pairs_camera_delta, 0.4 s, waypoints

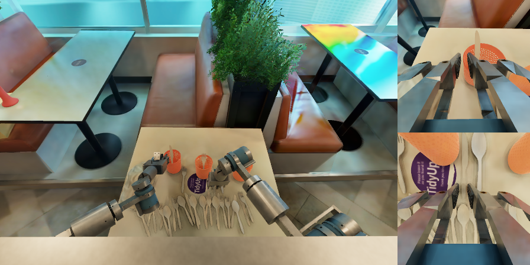R 79 270 943, -2 45 89, 100 -2 3, 19. L -178 123 975, 3 -13 99, 100 -2 -4, 14. Base. Camera 916, 0 -66 -75

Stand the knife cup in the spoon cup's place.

R: grip=+1 | L: position x=+0 y=+0 z=+0 rotation rx=-0.1 ry=+0.0 rz=+0.0 grip=-14
